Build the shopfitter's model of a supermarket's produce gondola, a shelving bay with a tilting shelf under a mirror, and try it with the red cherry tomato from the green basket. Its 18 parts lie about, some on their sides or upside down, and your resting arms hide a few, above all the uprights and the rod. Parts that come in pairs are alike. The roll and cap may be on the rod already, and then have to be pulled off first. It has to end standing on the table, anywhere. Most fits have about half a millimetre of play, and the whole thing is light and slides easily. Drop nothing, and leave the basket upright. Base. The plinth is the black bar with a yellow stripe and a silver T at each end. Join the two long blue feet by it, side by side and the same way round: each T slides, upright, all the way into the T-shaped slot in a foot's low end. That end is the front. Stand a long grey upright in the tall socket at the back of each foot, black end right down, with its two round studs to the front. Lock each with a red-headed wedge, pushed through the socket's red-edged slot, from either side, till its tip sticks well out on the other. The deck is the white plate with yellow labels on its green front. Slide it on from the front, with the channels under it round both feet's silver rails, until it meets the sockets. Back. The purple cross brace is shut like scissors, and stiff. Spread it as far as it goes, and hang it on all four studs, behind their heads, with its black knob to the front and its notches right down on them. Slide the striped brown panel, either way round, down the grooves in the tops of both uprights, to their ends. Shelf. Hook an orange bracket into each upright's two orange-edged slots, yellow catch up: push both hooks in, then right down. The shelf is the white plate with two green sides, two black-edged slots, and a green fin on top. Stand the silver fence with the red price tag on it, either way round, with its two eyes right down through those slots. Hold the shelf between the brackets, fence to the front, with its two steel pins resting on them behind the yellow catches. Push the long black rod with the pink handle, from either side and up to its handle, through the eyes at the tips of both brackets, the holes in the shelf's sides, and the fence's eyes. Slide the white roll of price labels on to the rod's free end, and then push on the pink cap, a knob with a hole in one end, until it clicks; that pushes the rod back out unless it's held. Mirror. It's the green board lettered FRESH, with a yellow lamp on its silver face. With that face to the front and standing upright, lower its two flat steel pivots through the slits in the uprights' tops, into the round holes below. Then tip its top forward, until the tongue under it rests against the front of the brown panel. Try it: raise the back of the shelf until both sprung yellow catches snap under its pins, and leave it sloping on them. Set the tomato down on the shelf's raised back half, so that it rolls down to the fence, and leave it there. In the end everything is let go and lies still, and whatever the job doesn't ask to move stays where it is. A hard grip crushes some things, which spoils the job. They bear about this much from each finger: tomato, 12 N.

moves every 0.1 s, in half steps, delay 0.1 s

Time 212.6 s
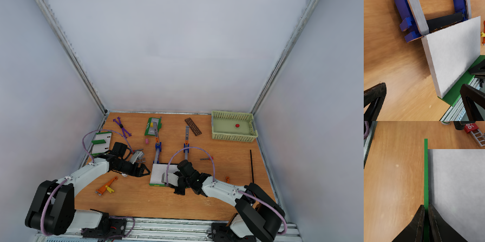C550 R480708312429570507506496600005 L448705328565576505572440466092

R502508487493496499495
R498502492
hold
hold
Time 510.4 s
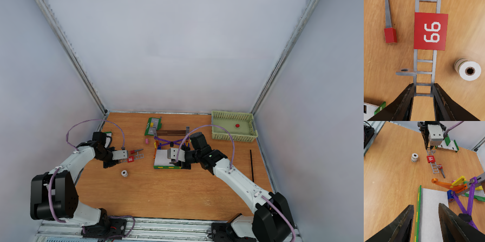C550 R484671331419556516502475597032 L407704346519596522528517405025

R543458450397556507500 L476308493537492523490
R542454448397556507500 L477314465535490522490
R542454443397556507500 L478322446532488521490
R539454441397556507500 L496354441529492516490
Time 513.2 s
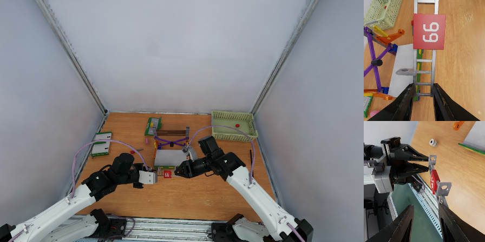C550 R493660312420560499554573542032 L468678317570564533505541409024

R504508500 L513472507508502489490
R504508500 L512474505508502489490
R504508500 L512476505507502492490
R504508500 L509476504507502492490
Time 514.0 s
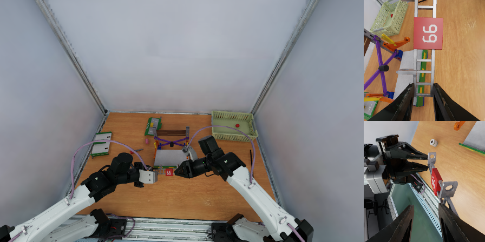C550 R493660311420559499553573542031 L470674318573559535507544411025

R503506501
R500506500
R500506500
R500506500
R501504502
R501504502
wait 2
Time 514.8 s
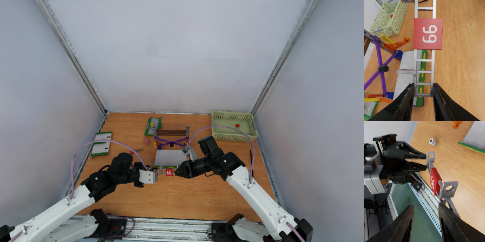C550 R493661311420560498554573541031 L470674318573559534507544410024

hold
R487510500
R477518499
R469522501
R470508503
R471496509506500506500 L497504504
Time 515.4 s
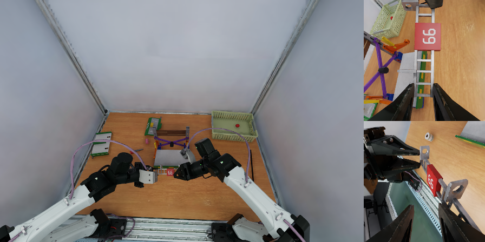C550 R492665310422563496557573539031 L470674318574558533506544410025

R474494511506502508500 L496504505
R473498512507502505500 L496506505
R472498511507502505500 L495506503
R473498512507502505500 L497506504
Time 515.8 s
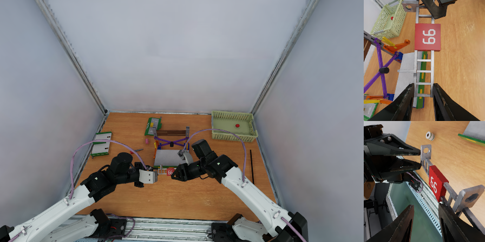C550 R489667310422563496557573539031 L470673318574558534506544411025

R474498511508502507500 L496506502
R476496511508500507500 L498504501
R478492510508500507500
R481486510508498507500
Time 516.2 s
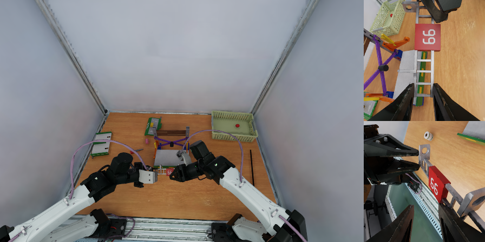C550 R488669310423564496558572538031 L469674318573559534507544410025

R481486510509498509500 L504496503
R481484508509498509500 L504496500
R481484508509498509500 L504496500
R481484508507496510500 L504496500
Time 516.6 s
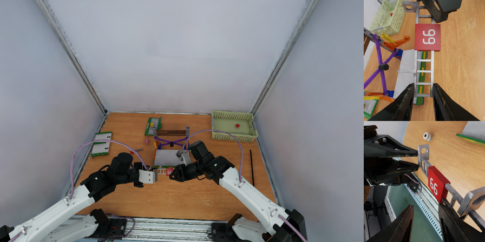C550 R488669310423564497559572537031 L469675318572560535507544410024

R483484507507496510500 L506496499
R484484504507496510500 L506496499
R484482504507496510500 L506496499
R484482504507496510500 L506496499
R484482504507494510500 L505496497
R484482504506494511500 L505496497
R484482504506494511500 L505496497
R480482509508492514500 L505496497
R477482512512488518500 L505496497
R478482514512488518500 L505496497
R478480514512490518500 L505496497
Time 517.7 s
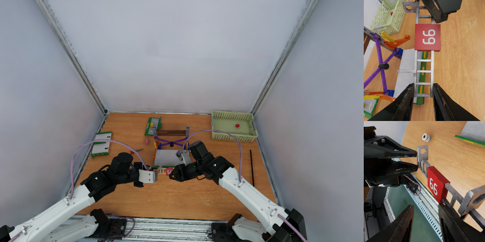C550 R487670311423564498559572537031 L469675319572560535507544410024

R479476511514490518500 L505494497
R479476511514490518500 L505494497
R478476510513490516500 L507494496
R480476509513490516500 L507494496
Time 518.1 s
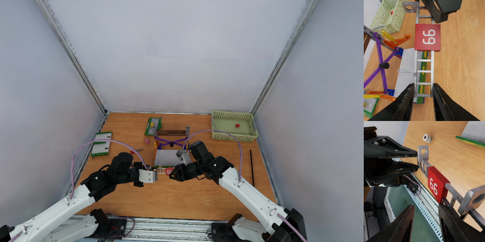C550 R487670311423563498558572538031 L469675319571560536507544411024

R480476509513490516500 L506494494
R480474509513490516500 L506494494
R480476509511490517500 L506494494
R480476509511490517500 L507494496
R480476509513490516500 L506494494
R480476509513490516500 L506494494
R480476509513490516500 L506494494
R480476509510490515468 L506494494
R480476509510490515468 L506494494
R473470505512488518482 L506494494
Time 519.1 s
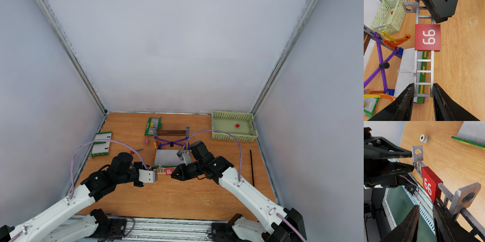C550 R489672312424565499561571536009 L469675319571560536507544411024

R465456498515484524500 L509494495
R465456498515484524500 L509492495
R465456498515484524500 L509492495
R465456498515484524500 L511492494
R465456498515484524500 L511492494
R465456498515484524500 L509492495
R465456498515484524500 L509492495
R465456498515484524500 L511492494
R465456498515484524500 L511492494
R465456498515484524500 L509492495
R465456498515484524500 L509492495
R465456498515484524500 L511492494
R465456498515484524500 L509492495
R465456498515484524500 L509492495
R465456498515484524500 L509492495
R465456498515484524500 L511492494
R477464499511488517500 L509492495
R488474499507492512500 L509492495
R499482498504496507500 L509492495
R511490499500500500500 L511492494
R520480499 L511492494
R530472497 L509494495
R535460497 L506494494
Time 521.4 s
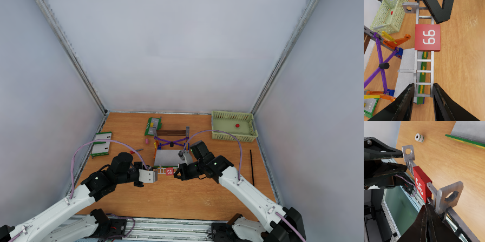C550 R490673312425567499562570534000 L469675319572560535507544411024

R538452500 L501496497
R542450502 L496502497
R547454502 L489512497494498506490
R540462503502502499532 L485520497494496510490
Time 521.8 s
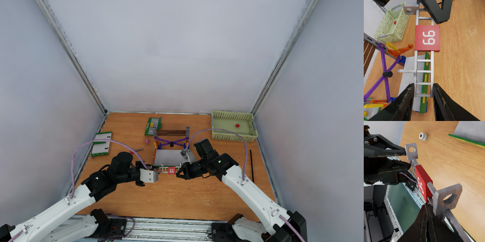C550 R493669312424565497560572535000 L472671319577554534507546412025

R531468504504502500532 L480524497493494513490
R521472505507502501526 L478530498493494513490
R518474508509502500500 L479528500493492513490
R513472511510502502500 L482526501495492512490
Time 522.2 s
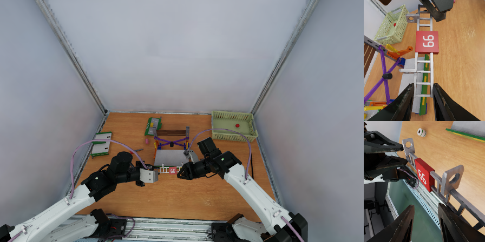C550 R496668310425566494561572533031 L472671318577554533506545411025

R511470512511504503500 L483524502497494511490
R507470512512502505500 L486522503497494511490
R500472509512500505500 L488522502496496509490
R496474505510498506500 L491522500496496509490
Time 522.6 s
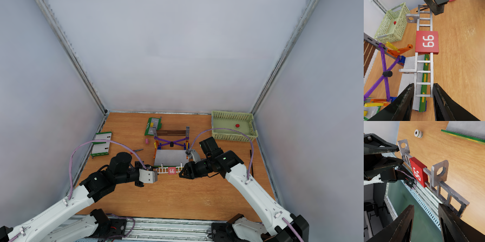C550 R499668312426568496563570532031 L471671318576555534507546411025

R492480502507498505500 L494522501495498507490
R492484498504496507500 L496520500497498506490
R490486494502496508500 L495518503498498505490
R490488494499496507500 L497514504
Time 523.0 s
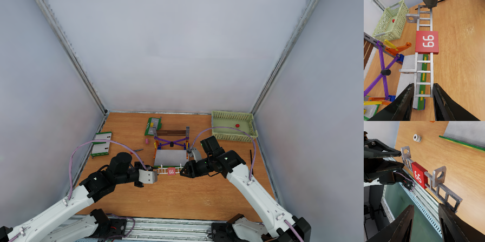C550 R499666313427568500564569535031 L471672318575557534506545411025

R490490494499496507500 L496514505
R493492495498496505500 L497514504
R494494497 L496510502
R496496497 L496508502
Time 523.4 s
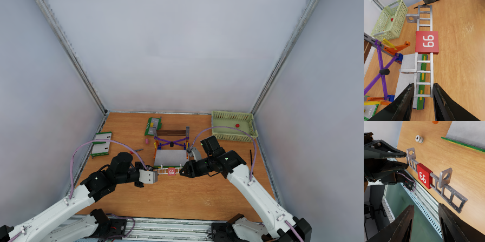C550 R499665313426567500563569535031 L471673318575557533506544411025

L496508502
L498506501
L498506501
R500504500 L498506501
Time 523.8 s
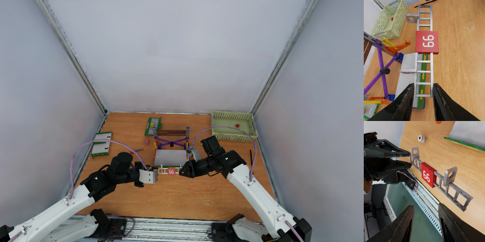C550 R498664313425566499561571536031 L471673318574558534506545411025

R500504500 L500504500
R500504500
R500504500
R500504500
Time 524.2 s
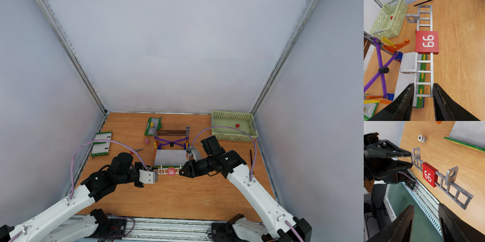C550 R498664313425566499561571536031 L470674318574558534506544411025

R500504500
R496490497508494502500
R492476493518488504500
R486446482536476508516
R478418471554464512516
R484412470571456510511
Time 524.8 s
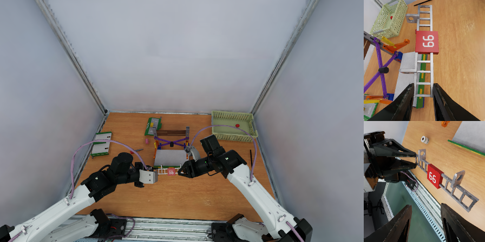C550 R497661312424564500557568545042 L470674318574558534506544411025

R495422473580454505500
R514462492584458491500
R526498511584462480500
R536522524586464470500
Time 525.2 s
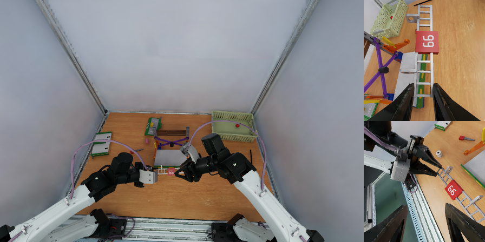C550 R495649310420559506540548578047 L470674318574558534506544411025

R541528530589464463500
R547530532590462461500
R552532533591462458500
R557556526586460456500
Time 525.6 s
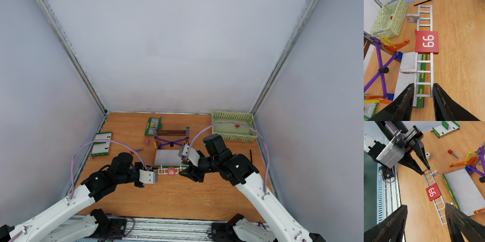C550 R499649314426564518524500597047 L470674318574558534506544411025

R561580522583458456500
R552598517568464461500
R537594519558468469500
R518570520541478478500
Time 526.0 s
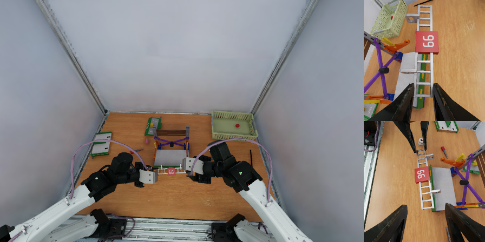C550 R505659314432568526505469595047 L470674318574558534506544411025

R507550521529486487500
R503530519519496492500
R505524513511500494500
R506522508506504494500
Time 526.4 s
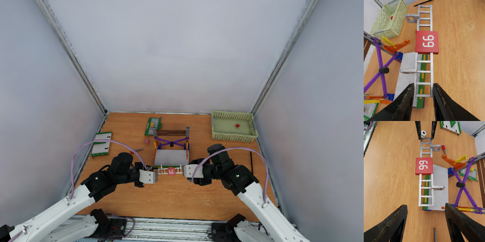C550 R505664316433568529495456590047 L470674318574558534506544411025

R510520506502504495500
R509522504500506496500
R511522503499506494500
R510520502499504494500
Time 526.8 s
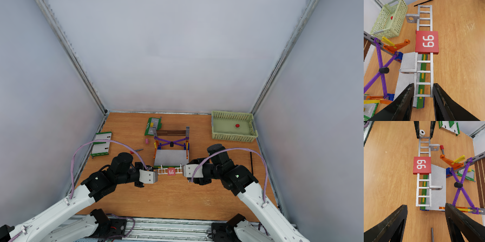C550 R506665317433568530494454589047 L470674318574558534506544411025

R508512502
R503504501
R502502499
hold
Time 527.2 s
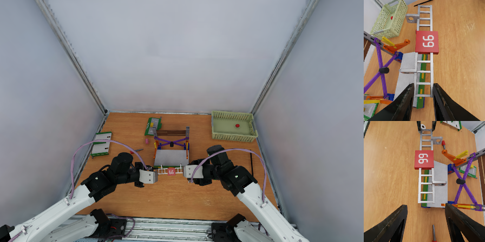C550 R507667317435569531495455589047 L470674318574558534506544411025

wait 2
R488510504
R481518508
R477524512
R478520510
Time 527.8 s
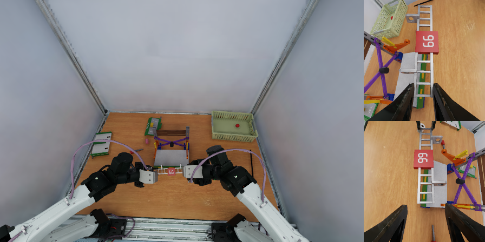C550 R506668317435569532494454589047 L470674318574558534506544411025

R481516510
R482512509
R480514509
R480518509
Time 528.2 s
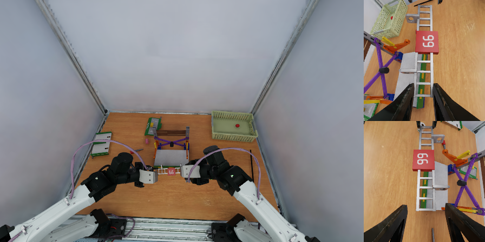C550 R504670319435569532494453588047 L470674318574558534506544411025

R480518509
R481516508
R485512506
R488508502
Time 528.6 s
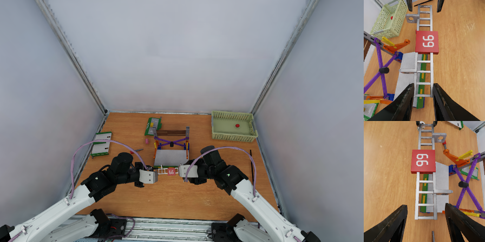C550 R502672320435569532494454588047 L470674318574558534506544411025

R492504502
R491504500
R493506499
R493506499
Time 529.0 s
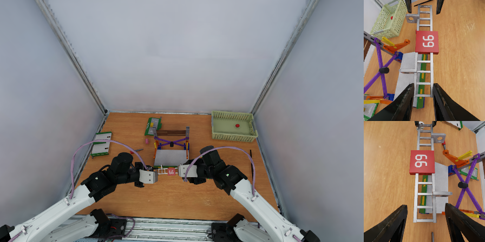C550 R501672320435569532494453588047 L470674318574558534506544411025

R495504498
R497502499
hold
hold
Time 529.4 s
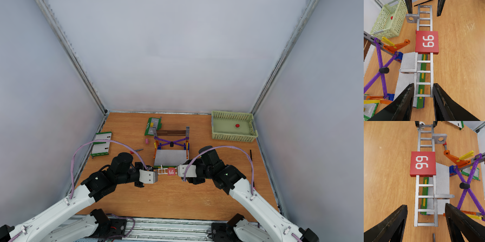C550 R501673320435569531494455589047 L470674318574558534506544411025

hold
R500500500501500502460
R500500500501500502460
R500500500501500502466
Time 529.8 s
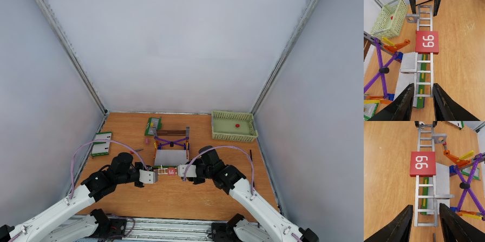C550 R501673320435569532495454589025 L470674318574558534506545411025

R500500500500500500476
R500500500500500500476
R500500500500500500476
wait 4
L499500498500500500520
L499500498500500500520
